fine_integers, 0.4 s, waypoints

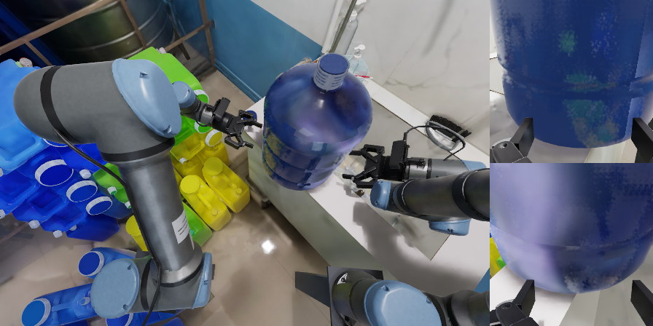R 398 -287 467, 28 83 -48, 95 -31 1, 88. L 493 11 465, -31 -94 -17, -95 31 0, 87. Camera 71 -1 1156, 41 7 -91, 7 -100 -4
39848,-28667,46680,-18567,-13450,-10989,8754,49286,1114,46470,10782,-14805,9029,8702

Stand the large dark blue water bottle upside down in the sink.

39897,-25952,45543,-18510,-13499,-10898,8754,47686,-1250,45670,10784,-14794,9022,8760
